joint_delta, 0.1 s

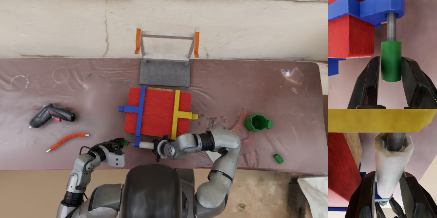R joints -75 -37 62 -39 -86 -69 32, 142 29 84, 6 48 -88, -100 7 -3, 24. L joints 32 48 23 -44 14 -10 -58, 151 156 80, 40 -52 -75, -85 9 -52, 23. Camera 158 2 860, 17 -1 -98, 4 -100 2

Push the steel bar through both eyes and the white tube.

R500500500500500500500476 L493498477480517522500477
